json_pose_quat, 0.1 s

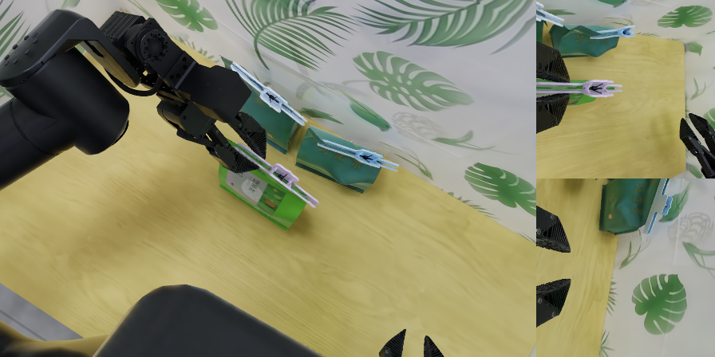R 188 -211 191, 81 22 -54, 26 -97 0, 32. L 286 128 265, -3 -63 -78, -100 4 1, 13. Camera 163 31 987, 15 9 -98, 52 -85 0
{"right": {"position": [0.188, -0.211, 0.191], "rotation": [0.063, -0.871, -0.113, -0.473], "gripper": 0.032}, "left": {"position": [0.286, 0.128, 0.265], "rotation": [0.244, 0.653, -0.680, 0.227], "gripper": 0.013}}

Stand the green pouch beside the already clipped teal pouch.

{"right": {"rotation": [0.064, -0.871, -0.113, -0.474], "gripper": 0.033}, "left": {"position": [0.291, 0.106, 0.278], "rotation": [0.241, 0.641, -0.692, 0.228], "gripper": 0.000}}
